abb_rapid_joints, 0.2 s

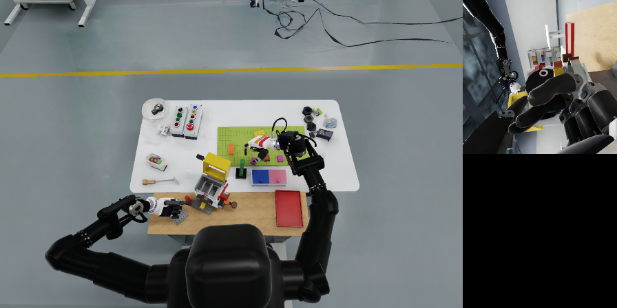R joints 69 -21 38 43 -113 43 36, 495 -110 204, -50 57 -65, 75 66 1, 40, tips -71 107 181, -80 174 201, -69 120 145, -87 120 134, -108 124 126. L joints -60 69 -3 -109 -16 1 38, 295 161 160, 16 -99 4, 15 -1 -99, 31, tips -1 139 171, 4 195 183, 17 143 132, 32 153 122, 53 161 116. Camera 17 -17 1193, 45 -1 -89, -1 -100 0
T_ROB_R: MoveAbsJ [69.4,-20.8,38.3,43.2,-113.0,42.9,36.0], vmax, fine, tool0;
T_ROB_R: g_MoveTo 40.0;
T_ROB_R: Set_thumb [-71.4,106.7,181.4];
T_ROB_R: Set_index [-80.2,174.5,200.7];
T_ROB_R: Set_middle [-69.1,119.9,144.6];
T_ROB_R: Set_ring [-87.2,119.6,134.3];
T_ROB_R: Set_little [-107.9,124.0,126.4];
T_ROB_L: MoveAbsJ [-60.3,68.9,-2.9,-109.4,-16.4,0.5,37.7], vmax, fine, tool0;
T_ROB_L: g_MoveTo 31.1;
T_ROB_L: Set_thumb [-0.7,139.5,171.1];
T_ROB_L: Set_index [4.4,194.9,183.3];
T_ROB_L: Set_middle [16.6,143.5,131.7];
T_ROB_L: Set_ring [32.3,152.7,122.2];
T_ROB_L: Set_little [53.1,161.1,115.9];

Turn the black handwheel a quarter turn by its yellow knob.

T_ROB_R: g_MoveTo 37.3;
T_ROB_R: Set_thumb [-71.4,106.6,181.4];
T_ROB_R: Set_index [-80.1,174.7,200.7];
T_ROB_L: MoveAbsJ [-60.8,62.6,2.2,-111.8,-21.7,11.8,35.0], vmax, fine, tool0;
T_ROB_L: g_MoveTo 35.7;
T_ROB_L: Set_thumb [-0.7,140.2,170.9];
T_ROB_L: Set_index [4.4,194.8,183.3];
